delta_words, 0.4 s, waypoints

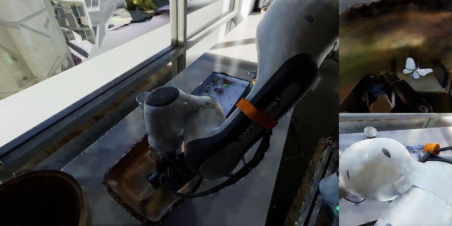R -22 554 298, 0 100 1, -78 0 -62, 57. Camera 574, -3 66 75, 100 4 0

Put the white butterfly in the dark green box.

R left 3 up 1 tipaway 0 open 1
